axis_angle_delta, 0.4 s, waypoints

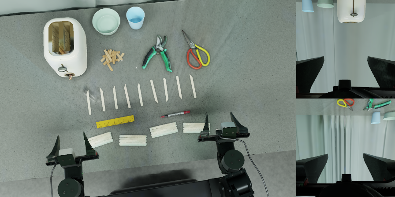R 250 -250 237, 97 -6 -22, 6 100 -1, 82. L 250 261 262, 99 -1 -13, 1 100 0, 83. Camera 105 26 1317, 22 -4 -97, -15 -99 0

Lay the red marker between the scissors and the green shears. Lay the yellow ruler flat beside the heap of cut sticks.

right position: 1.5 2.7 -3.1; rotation: 0.14 0.58 -0.80 21.3; gripper: 7.1
left position: 1.8 -3.0 -4.2; rotation: 0.10 0.51 -0.85 21.3; gripper: 7.4
